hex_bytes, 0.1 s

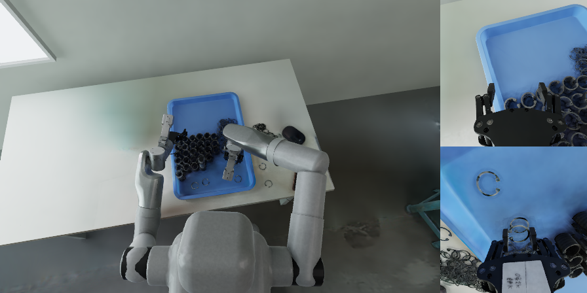R 53 1157 420, 0 100 -1, -98 0 22, 33. L -213 1080 545, 14 59 80, 99 -1 -17, 70. Camera 1199, -1 92 39, 100 1 0

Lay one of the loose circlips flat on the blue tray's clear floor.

8058058207FD7F772C979800800800800800800000
